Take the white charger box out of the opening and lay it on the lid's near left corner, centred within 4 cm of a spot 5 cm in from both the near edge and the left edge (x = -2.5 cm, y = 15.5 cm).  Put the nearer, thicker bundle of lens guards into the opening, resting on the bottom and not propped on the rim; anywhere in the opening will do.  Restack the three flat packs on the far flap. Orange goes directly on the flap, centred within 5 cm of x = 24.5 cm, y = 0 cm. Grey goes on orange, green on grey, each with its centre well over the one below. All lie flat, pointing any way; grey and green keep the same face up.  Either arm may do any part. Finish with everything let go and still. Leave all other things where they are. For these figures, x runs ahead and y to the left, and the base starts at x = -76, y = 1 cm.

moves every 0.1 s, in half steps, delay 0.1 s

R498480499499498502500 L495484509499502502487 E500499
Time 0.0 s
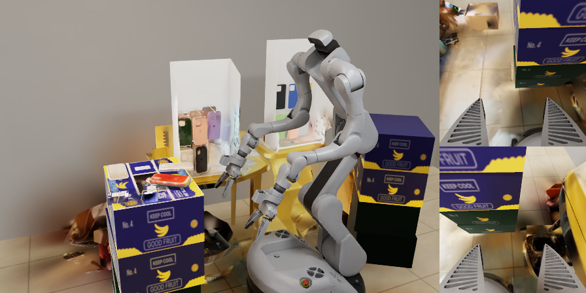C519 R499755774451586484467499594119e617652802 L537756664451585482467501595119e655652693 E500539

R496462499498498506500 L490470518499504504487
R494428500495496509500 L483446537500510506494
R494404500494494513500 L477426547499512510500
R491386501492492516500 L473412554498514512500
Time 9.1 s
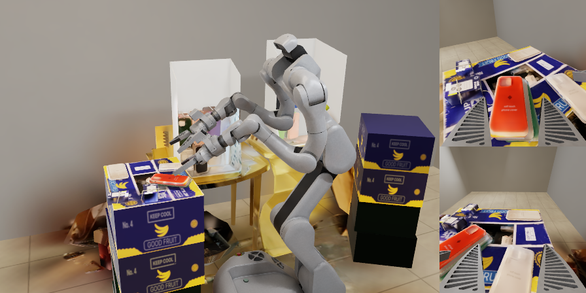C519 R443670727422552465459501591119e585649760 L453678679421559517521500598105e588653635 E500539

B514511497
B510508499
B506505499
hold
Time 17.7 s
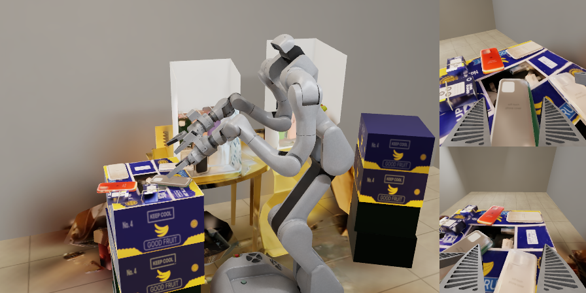C519 R440670725422552466460501592119e583649757 L446682682426565517522500598108e570651624 E500539

L504504501
L504506501
L504504499
L502504498
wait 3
L494510501
L487520501
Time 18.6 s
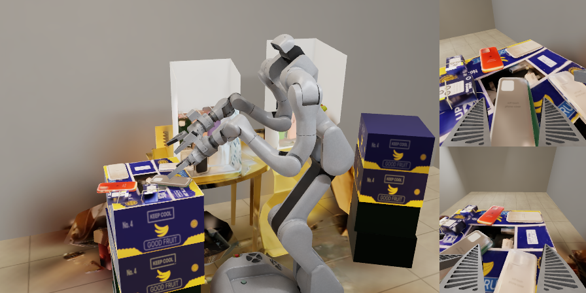C519 R440670725422552466460501592119e583649757 L447684682427566517522500597108e570651623 E500539

L475528501
L468536497498500500500
L472530496e473490472
L476518497e478490471
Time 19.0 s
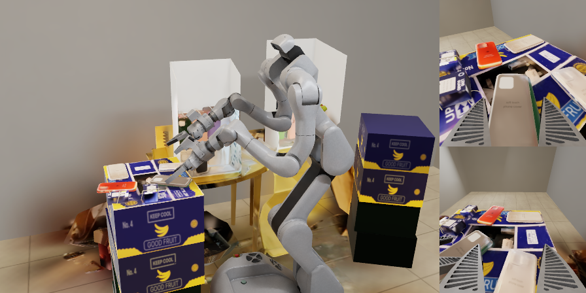C519 R440670725422552466460501592119e583649757 L443691684428567518523500597108e568650620 E500539

L483508492499500504466
L491500496500500502466
L496496499500500500484
L496496499500500500488
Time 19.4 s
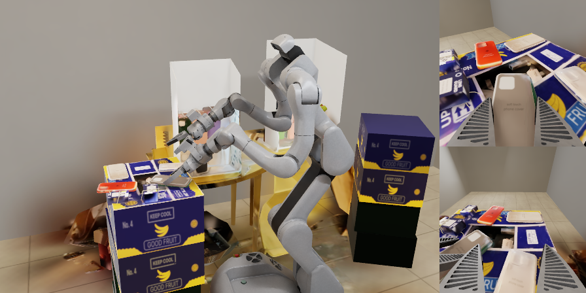C519 R440670725422552466460501592119e583649757 L442693683427566518524500597085e566649617 E500539

L497496497500498502489
L497498497500498502490
L497498497500500500490
hold
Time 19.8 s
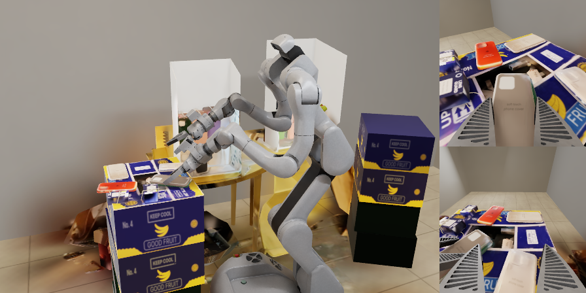C519 R440670725422552466460501592119e583649757 L441692683427566517523500597084e565649617 E500539

hold
hold
hold
L500478502
L500458502
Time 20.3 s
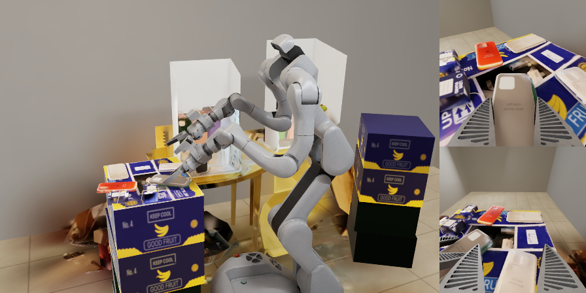C519 R440670725422552466460501592119e583649757 L441692682428567517524500597084e563649619 E500539

L462434494500494502490
L432424485500488502490
L396446481502484502490e413474534
L375474481502482502490e404462520
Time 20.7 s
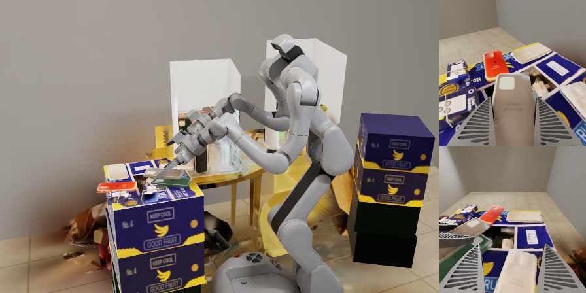C519 R440670725422552466460501592119e583649757 L430681680427567512517501599084e554646625 E500539

L362486468500478502490
L360484467502476502490
L361482469502478502490
L361484469499478504490
